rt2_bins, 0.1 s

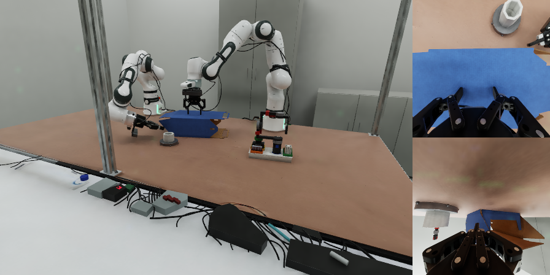R 485 -69 62, -60 70 -37, -75 -66 -4, 0. L 306 65 128, 1 0 -100, 31 -95 1, 81. Camera 1665 804 487, -85 -41 -32, -43 90 0

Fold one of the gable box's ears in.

0 124 127 128 128 128 128 255 128 128 128 128 128 128 25
